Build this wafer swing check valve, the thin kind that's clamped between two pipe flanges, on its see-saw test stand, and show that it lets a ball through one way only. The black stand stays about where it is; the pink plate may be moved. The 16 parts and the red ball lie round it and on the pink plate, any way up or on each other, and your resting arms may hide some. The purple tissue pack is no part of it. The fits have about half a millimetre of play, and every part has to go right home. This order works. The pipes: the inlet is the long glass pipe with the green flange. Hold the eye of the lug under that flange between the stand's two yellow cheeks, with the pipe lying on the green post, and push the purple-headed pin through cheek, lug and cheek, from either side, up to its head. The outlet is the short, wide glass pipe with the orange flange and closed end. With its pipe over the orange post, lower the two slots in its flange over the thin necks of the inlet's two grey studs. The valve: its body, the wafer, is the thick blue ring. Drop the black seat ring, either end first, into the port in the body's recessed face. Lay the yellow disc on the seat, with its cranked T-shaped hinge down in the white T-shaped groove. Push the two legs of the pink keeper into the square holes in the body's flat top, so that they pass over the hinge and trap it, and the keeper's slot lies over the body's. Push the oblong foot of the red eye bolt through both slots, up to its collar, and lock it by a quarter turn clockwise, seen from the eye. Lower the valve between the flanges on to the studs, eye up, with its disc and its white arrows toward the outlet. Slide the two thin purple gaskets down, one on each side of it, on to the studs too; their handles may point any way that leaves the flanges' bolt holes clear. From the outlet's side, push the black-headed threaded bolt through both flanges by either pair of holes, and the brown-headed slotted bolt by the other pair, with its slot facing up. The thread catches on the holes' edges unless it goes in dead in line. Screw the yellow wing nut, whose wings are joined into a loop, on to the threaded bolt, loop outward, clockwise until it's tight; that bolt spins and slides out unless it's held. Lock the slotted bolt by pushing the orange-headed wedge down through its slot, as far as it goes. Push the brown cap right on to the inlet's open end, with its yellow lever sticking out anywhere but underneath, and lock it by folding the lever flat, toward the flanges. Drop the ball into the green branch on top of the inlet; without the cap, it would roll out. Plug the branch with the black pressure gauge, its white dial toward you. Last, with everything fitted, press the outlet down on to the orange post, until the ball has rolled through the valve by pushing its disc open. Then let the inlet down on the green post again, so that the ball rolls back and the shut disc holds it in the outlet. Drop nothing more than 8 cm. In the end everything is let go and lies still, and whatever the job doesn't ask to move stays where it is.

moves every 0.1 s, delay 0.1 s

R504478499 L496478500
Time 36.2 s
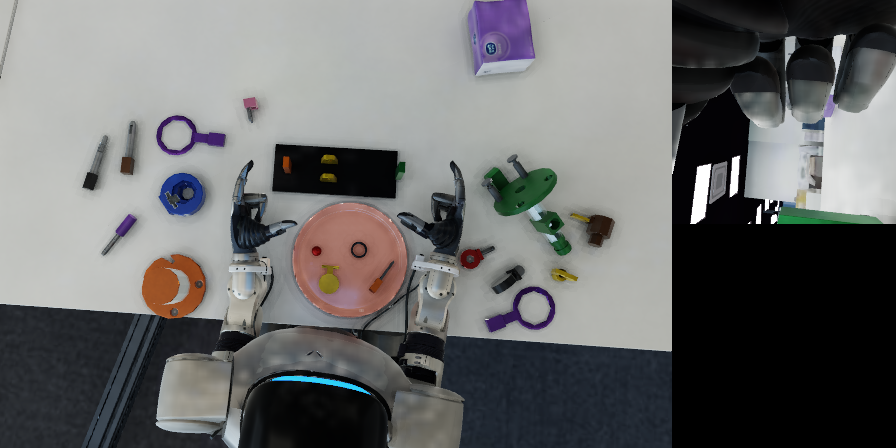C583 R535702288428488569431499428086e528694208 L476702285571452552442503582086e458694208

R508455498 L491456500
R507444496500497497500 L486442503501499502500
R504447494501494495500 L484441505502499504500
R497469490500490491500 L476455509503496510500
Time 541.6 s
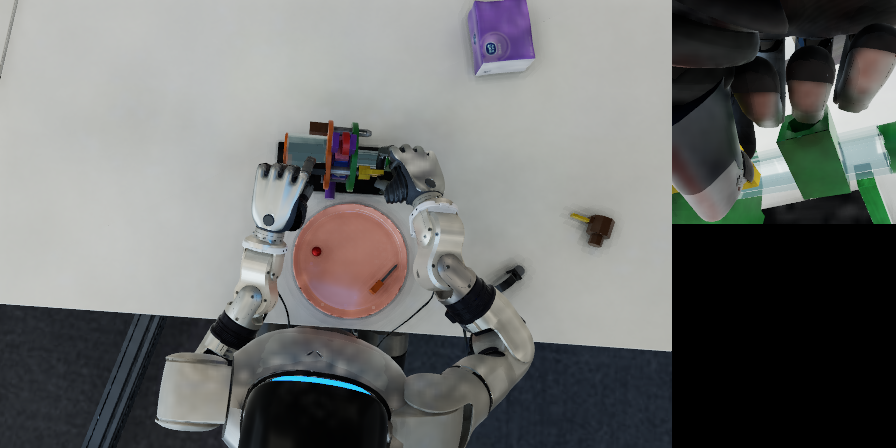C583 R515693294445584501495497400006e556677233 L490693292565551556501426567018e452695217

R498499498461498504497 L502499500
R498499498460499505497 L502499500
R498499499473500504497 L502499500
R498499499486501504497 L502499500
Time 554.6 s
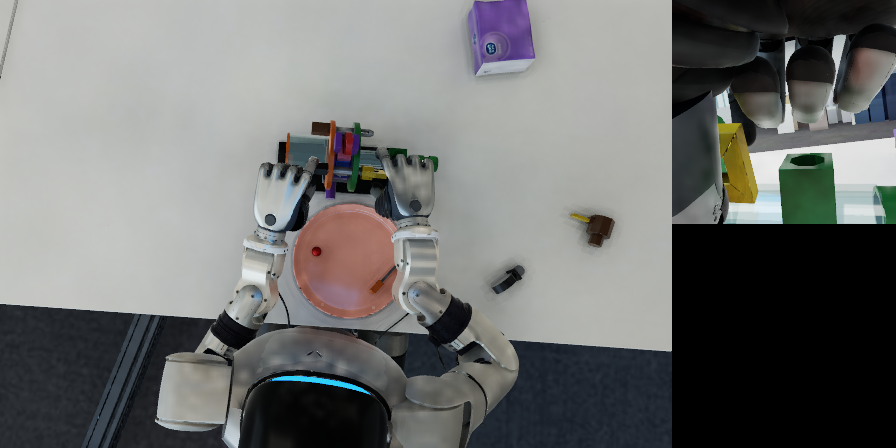C583 R515693294467586539492539408035e552683226 L491693292566551555502426567018e452695217

R502500499500501499466
R501500499500501499492
hold
hold
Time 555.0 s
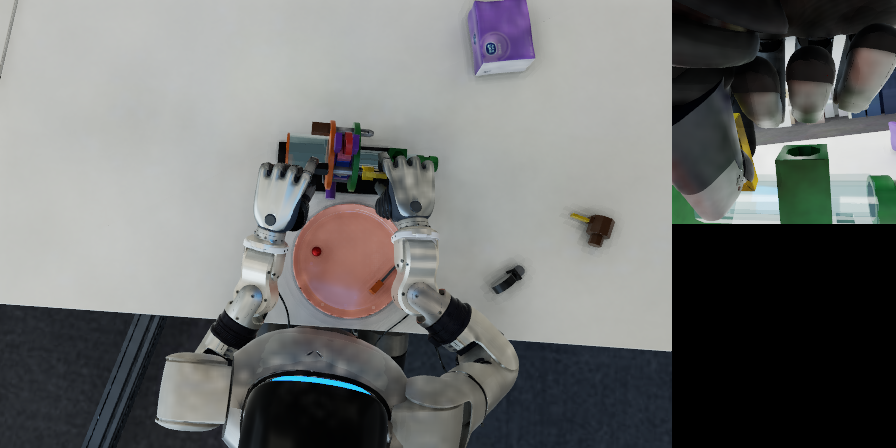C583 R515693294468587538491537408005e552683226 L491693292566551555502426567018e452695217

hold
hold
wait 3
R500500500488499501497
R499500500477498502497
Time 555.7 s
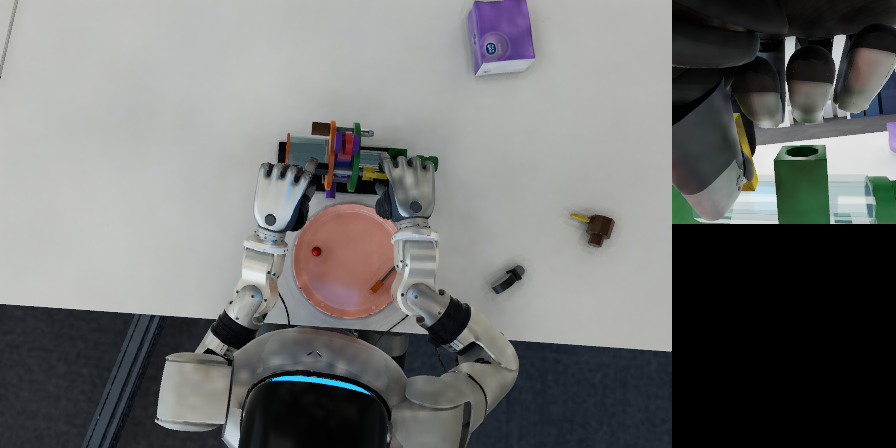C583 R515693294469588537491536407006e552683227 L491693292566551555502426567018e452695217

R500500500468497502497
R500501499466498503497
R500501499465498503497
R500501499465498503497
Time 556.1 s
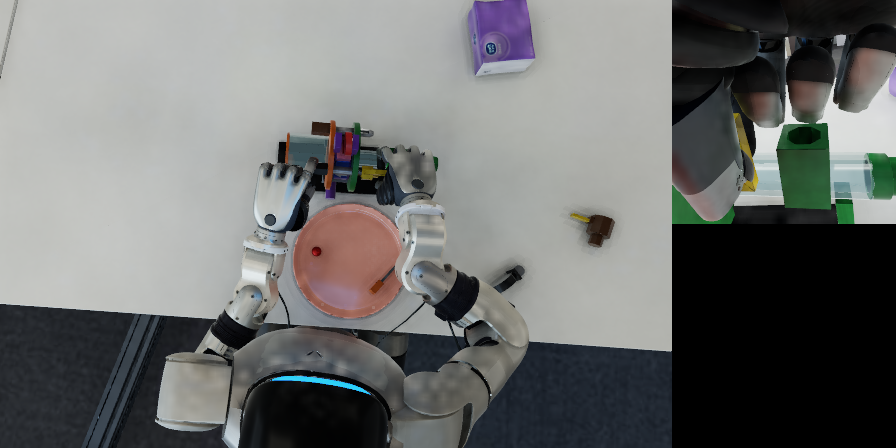C583 R515693294467594503495501400006e553676236 L491693292566551555502426567018e452695217

R501501499464498503497
R501501499464498504497
R500501499463498504497
R500500499464498504497
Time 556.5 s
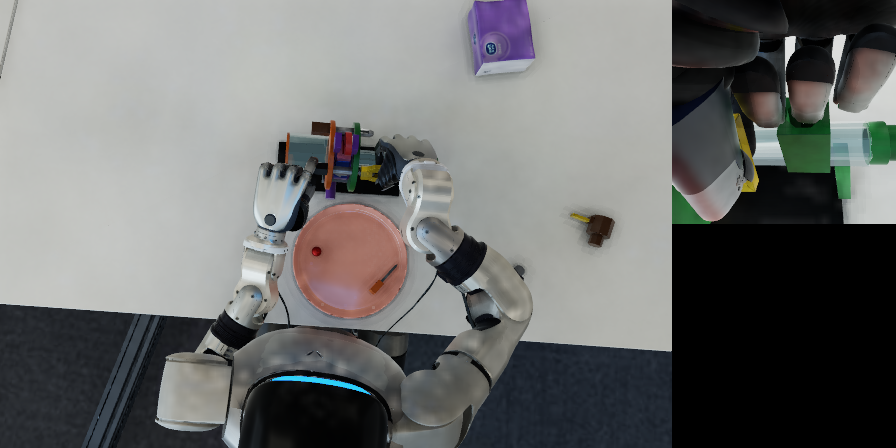C583 R515694294466587464498462408006e551668246 L491693292566551555502426567018e452695217

R501500499464499503497
R501500499464499503497
R502500499475500503497
R502501499487500503497
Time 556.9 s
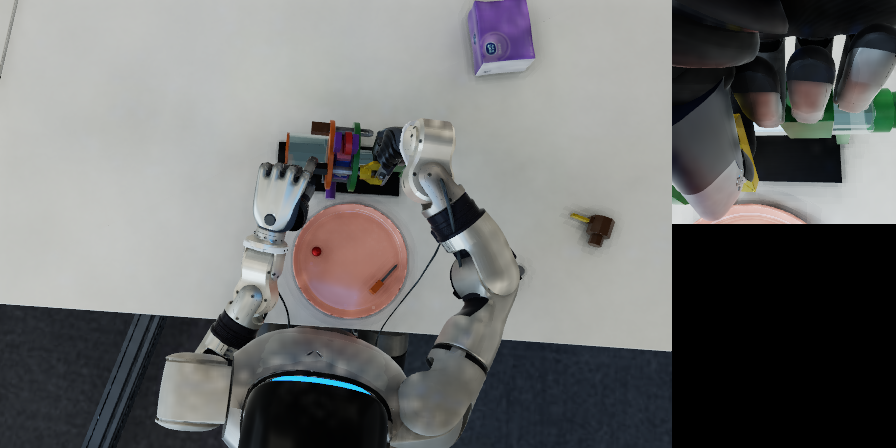C583 R514694294466566432501429430006e545661254 L491693292566551555502426567018e452695217

R502500500496501502497
hold
hold
hold
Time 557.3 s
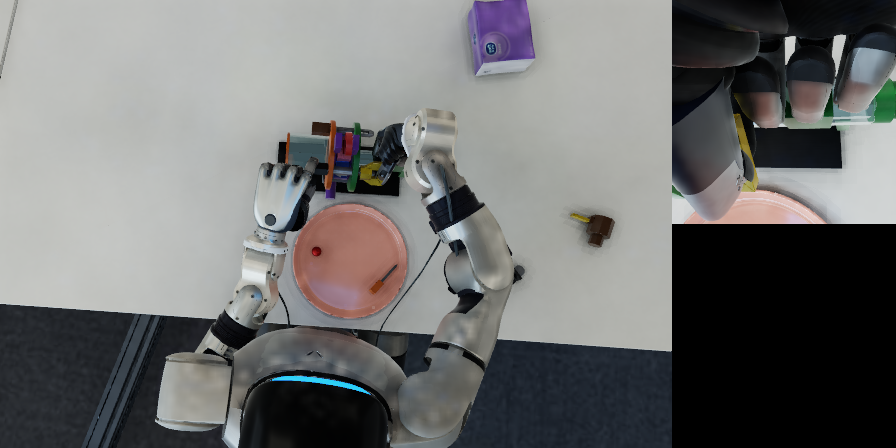C583 R514695294465560428503424435006e544660256 L491693292566551555502426567018e452695217

hold
hold
hold
hold
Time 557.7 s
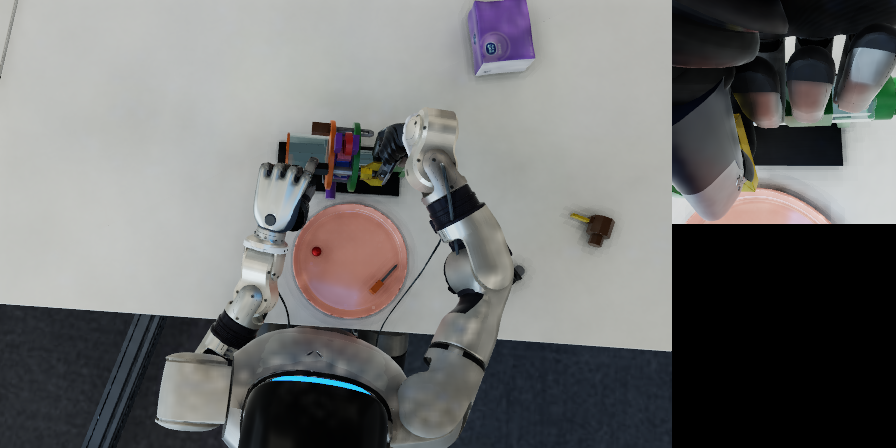C583 R514695294464559428503424436006e543660256 L491693292566551555502426567018e452695217

R500499500500500500540
R500499500500500500540
R500499501501500500538
R500499501501500500517
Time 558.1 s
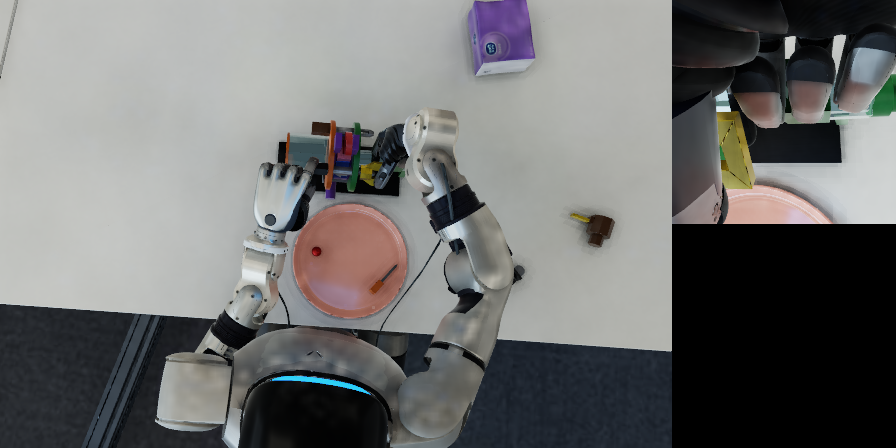C583 R515694293465558426503422437044e543660256 L491693292566551555502426567018e452695217

R499501503502500500509
R499502503
R499502503
R499502502
